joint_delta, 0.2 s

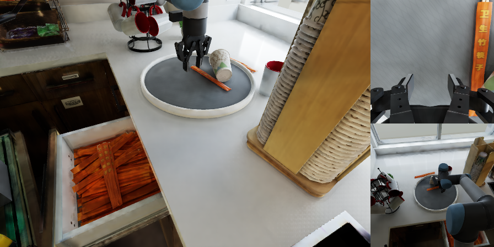R joints -196 -56 82 -116 -90 -101, 700 -56 104, 0 0 -100, 100 -7 0, 45. Camera 284 -514 405, 47 55 -69, 77 -63 2

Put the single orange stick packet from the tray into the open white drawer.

R543567389545500528501
